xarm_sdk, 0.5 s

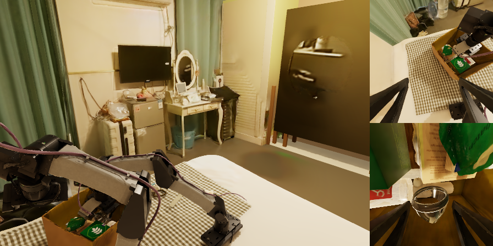R 376 119 90, 14 4 -99, 94 31 14, 76. L 230 340 361, 65 -6 -76, -25 -96 -13, 89. Camera -439 409 772, 68 -66 -32, -69 -72 0
right.set_servo_cartesian([376.3, 119.3, 89.8, 171.9, 0.4, 108.0])
right.set_gripper_position(717)
left.set_servo_cartesian([229.9, 340.2, 361.5, -170.1, -39.5, -20.8])
left.set_gripper_position(848)

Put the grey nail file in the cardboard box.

right.set_servo_cartesian([373.8, 109.3, 196.4, 160.8, -4.5, 109.1])
right.set_gripper_position(714)
left.set_servo_cartesian([229.9, 340.2, 361.5, -170.1, -39.6, -20.8])
left.set_gripper_position(850)
